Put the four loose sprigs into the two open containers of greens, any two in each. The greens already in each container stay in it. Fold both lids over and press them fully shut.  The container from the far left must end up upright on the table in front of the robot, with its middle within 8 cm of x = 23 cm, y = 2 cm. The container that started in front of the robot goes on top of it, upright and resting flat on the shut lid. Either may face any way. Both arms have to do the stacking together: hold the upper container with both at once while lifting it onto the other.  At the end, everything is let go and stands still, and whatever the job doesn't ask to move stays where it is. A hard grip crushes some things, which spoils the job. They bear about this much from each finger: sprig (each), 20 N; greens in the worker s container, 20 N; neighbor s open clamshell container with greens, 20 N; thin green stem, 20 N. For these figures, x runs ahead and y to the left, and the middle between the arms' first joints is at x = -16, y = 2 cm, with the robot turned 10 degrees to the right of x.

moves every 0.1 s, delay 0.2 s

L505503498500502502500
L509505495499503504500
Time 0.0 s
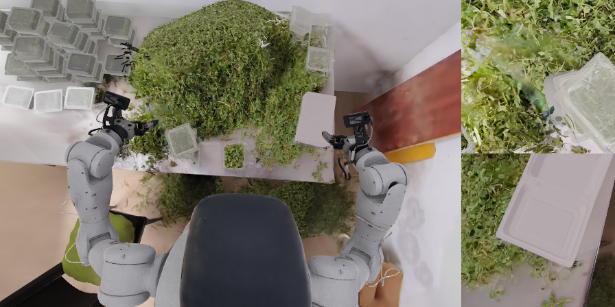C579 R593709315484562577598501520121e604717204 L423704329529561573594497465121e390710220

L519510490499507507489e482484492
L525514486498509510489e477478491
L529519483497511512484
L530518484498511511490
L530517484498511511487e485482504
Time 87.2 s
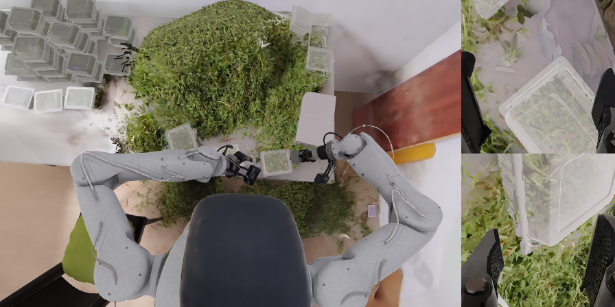C579 R566763296430571493429430492055e619670239 L514751288557581509451543424065e404674273

L510500502512515498500
L510499502512516498500
L510500502512515499500
L511500503512515499500e506501503
L511500502512516498500e506501503
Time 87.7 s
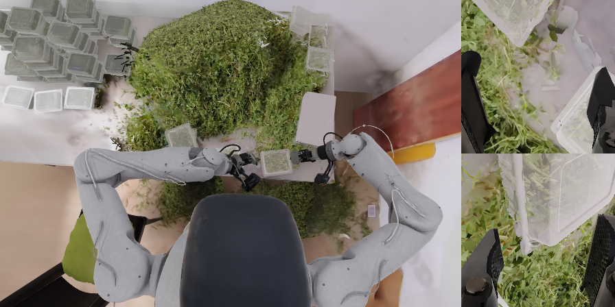C579 R566763296430571493429430492055e619670239 L520750290563577510436559452062e407673275

L511504503511514498495
L512509502511513499495
L513516502509511499500
L513519502507509499500
L509518501504507500500
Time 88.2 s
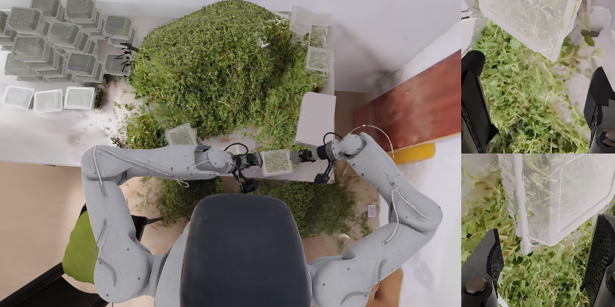C579 R566763296430571493429430492055e619670239 L526754292569572509430569480058e411673277

L508515500503505500500
L507513501503503500500
L505512499502503500500
L504510498501503500500
L503508499
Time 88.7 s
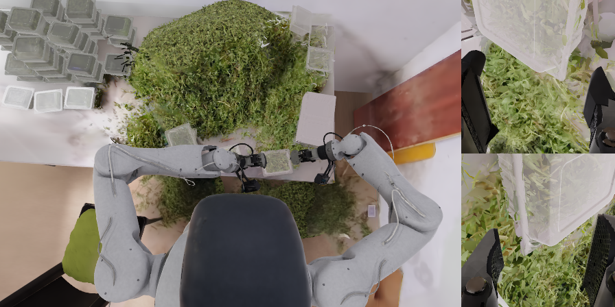C579 R566763296430571493429430492055e619670239 L529759292570571508430570488058e416676278

L504507499501502500500
L503507499
L503507499501502500500
L503507499501502500500
L502505499
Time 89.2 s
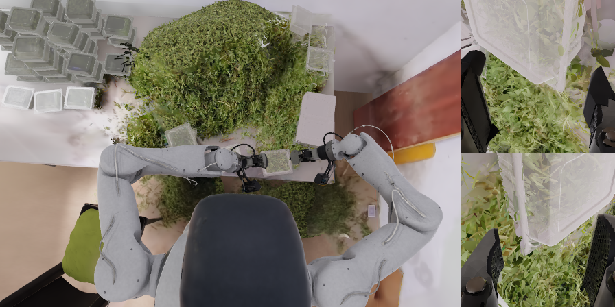C579 R566763296430571493429430492055e619670239 L531762293570571508430571492058e419677278

L501503498
L500502498
L500501498
L500501498
L500501498
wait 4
R497502500 L503503500
R495504500500499500500 L505505500
R491508500500498500500 L508508501500499500500
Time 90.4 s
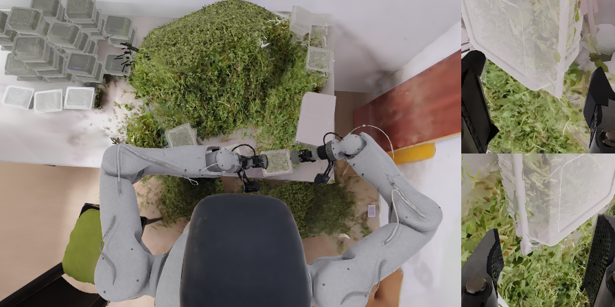C579 R566764297430571493429430492055e619670240 L532764292570571507429570492058e421678278

R489511500500497500500 L510511501500498500500
R488511499 L511511502
R489510499 L510509502
R489509498 L509508503
R490510498 L509509503
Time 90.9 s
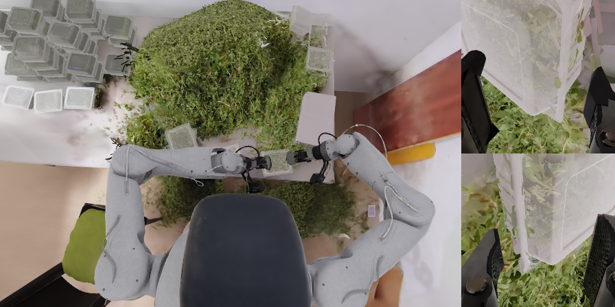C579 R561768296430571491429430490055e617672242 L536768292570571508429570492058e425681278

R493506498500500500495 L506506503500499500495
R497503499500500500495 L502502502500499500495
R499500500500500500492 L500500502501500500492
R499500500500500500492 L500499502501500500492
R499500500500500500492 L500499502500499500492
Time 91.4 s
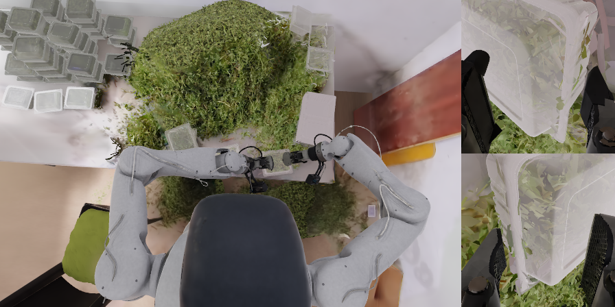C579 R559770296431571491429430490048e616674244 L539771292570571508430570492050e428683278

R499500500500500501492 L499499502500499500492
R499500499500500501492 L499499501500500500492
R499500499500500500492 L500499501500500500492
R499500499500500500495 L500499501500500500495
R499500499500499500495 L500499501500500500495
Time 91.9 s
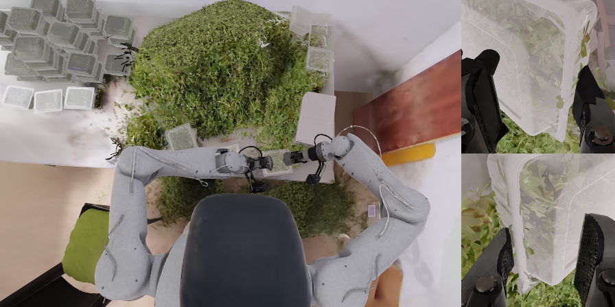C579 R559771296430571491429430490041e616674244 L538771292570571508429570491042e428683278

R499500500500499500506 L500499501500500500506
hold
R500497499 L500497501
R500494499 L500494501
R499486500 L500486501
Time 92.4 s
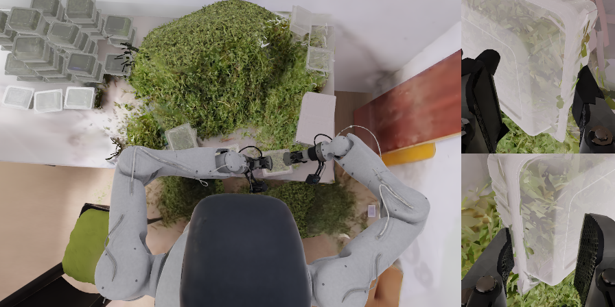C579 R559770296430571491429430490041e617673243 L538770292570571508429570491042e427682278

R498481500 L499481501
R496473501 L497473502
R494468501 L494469503
R490467502 L491467504
R488468502 L489468504
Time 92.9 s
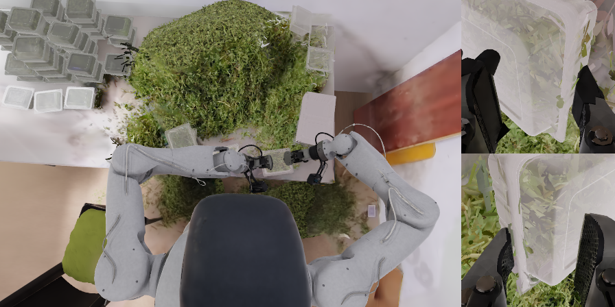C579 R557759296431572491429430490041e619668241 L536759292570571508429570491042e422677279

R483474503 L484475504
R479480504 L480480504501498499500e475492494
R472488503500498501500 L473489503e471495490
R468494504500497500500 L469494503500497500500
R465498504500497500500e489507515 L466499503
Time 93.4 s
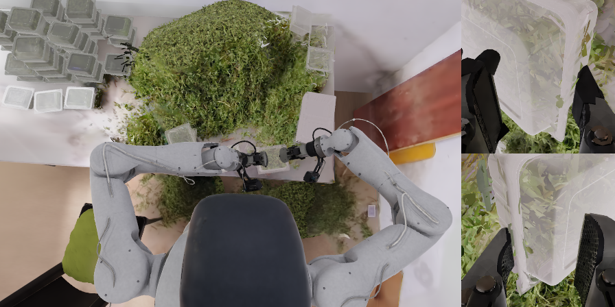C579 R549750297430571490430430490041e619665241 L528750293570571509430571491042e412671277

R463499503500497500500e488508515 L465500503500498500500
R462500502 L464501502500497500500
R462500502500497501500 L464501502
R463500502500496501500 L465501502500498500500
R463499503500497500500 L465501503500497500500
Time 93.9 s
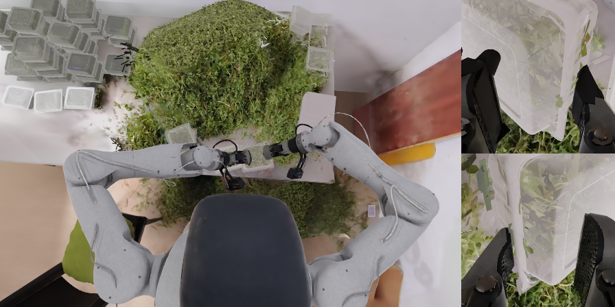C579 R530749300431571487430430486041e612667249 L509749295569571512430570487042e397668270

R462499503500497500500 L464500502500497500500
R462499503 L464500502
R476500502 L478501502500498500500
R480500501500498500500 L482501501e487502486
R479500502 L480501501500498500500e487501485
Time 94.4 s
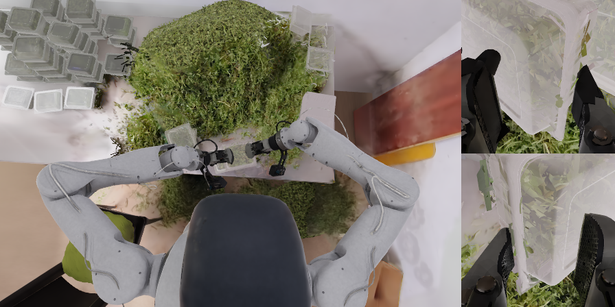C579 R515749301432572485430430484041e604668257 L494749296569571514431570485042e387665262

R477500502 L479502502
R486500501 L489501501
R490504500499499501500 L492505501
R490506500 L492507501
R490507500 L492508500
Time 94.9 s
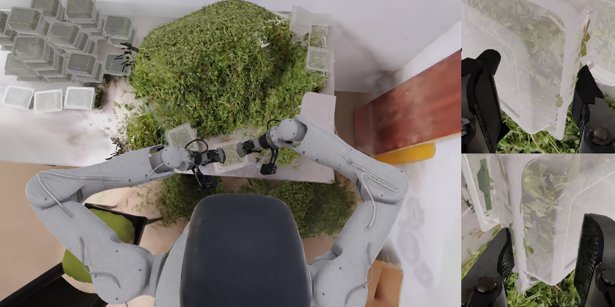C579 R508750302432572484430430483041e600669260 L488750297569571516431570484042e383665258

R491506500 L494507500
R494503500 L496505500
R496503499 L498504499
R497504500 L499505500
R497506500 L499507500
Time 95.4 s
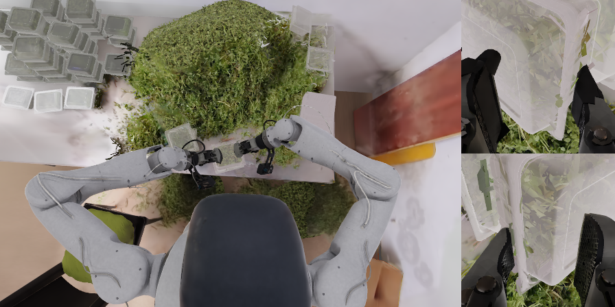C579 R506753303432571484431430483041e597671262 L485753297569571516431570484042e382665257

R497506499 L500507499
R497505499 L500506499
R498502499 L500504499
L501502499
hold
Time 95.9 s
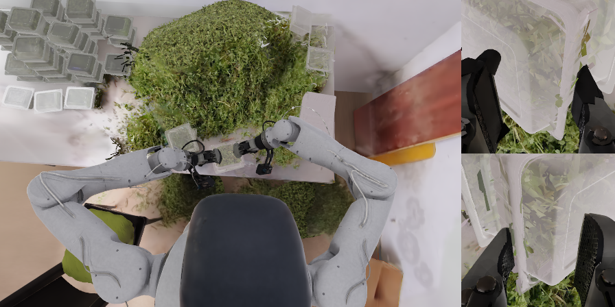C579 R505755303432571484431430483041e597672262 L485755297569571516431570484042e383666257

hold
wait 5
R499499500500500500517 L501500500500500500516
R499499500500500500517 L501500500500500500516
R500500501501500500512 L500500500500500500512
R503501503
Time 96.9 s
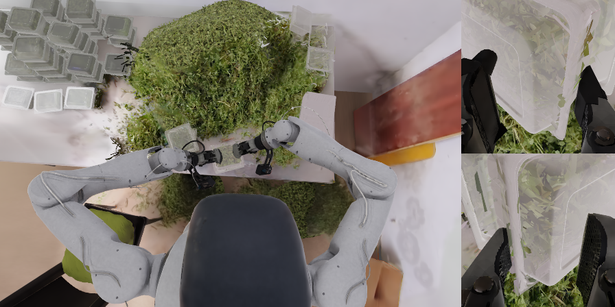C579 R504755302431571483431429483055e596673262 L485755297569571516431571484056e383666258

R503501502
R502501501
R502501501
R504498502 L496498499
R507494503 L493494498
R512487504 L487487496
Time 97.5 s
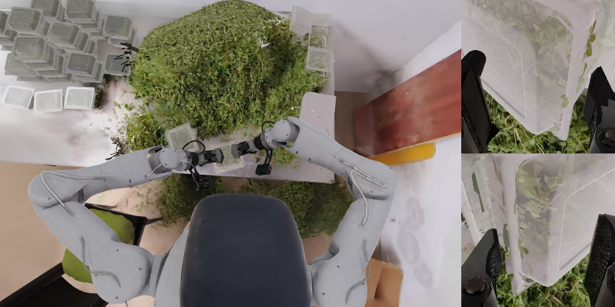C579 R505754302432571484431430483056e598671261 L484755297569571516431571484057e381665256

R517481505 L483482495
R518475506 L482477496
R517472506 L483474496
R516469506 L484470497
R516468506 L485468498
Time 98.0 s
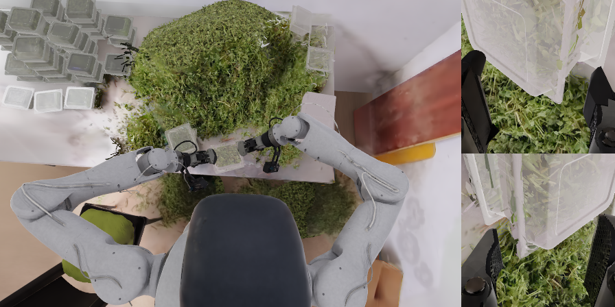C579 R513744304432571483431430483056e602666259 L476745295569571515431570483057e375660247

R515466506 L486466498
R514466506 L486467498
R508479504 L491479500
R503492502 L497492501
hold
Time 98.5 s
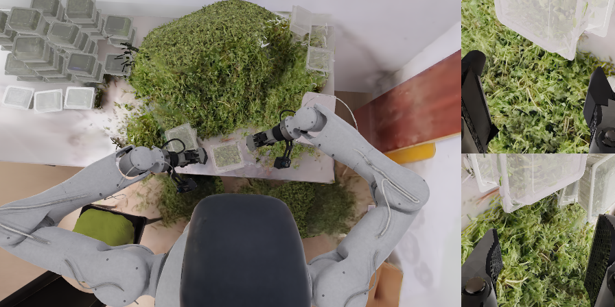C579 R519731306432571484431430482056e606661256 L470732294569571516431571484057e371657238

hold
hold
hold
hold
hold
